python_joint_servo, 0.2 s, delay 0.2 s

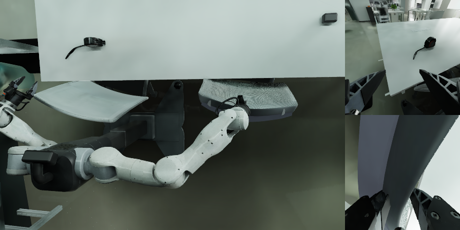R joints -70 12 38 -54 -10 -38 43, 218 -789 162, 10 -29 -95, 99 7 9, 29. L joints 100 -75 -140 -113 18 36 -82, 360 397 148, 76 -33 -56, -39 -92 2, 80. Camera 322 -642 1306, -12 18 -98, -1 -98 -18
right.servo_j([-1.217, 0.205, 0.655, -0.948, -0.183, -0.656, 0.752])
right.gripper.move(0.029)
left.servo_j([1.752, -1.305, -2.436, -1.969, 0.308, 0.630, -1.439])
left.gripper.move(0.080)

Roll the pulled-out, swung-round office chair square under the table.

right.servo_j([-1.205, 0.195, 0.677, -0.953, -0.170, -0.643, 0.750])
right.gripper.move(0.000)
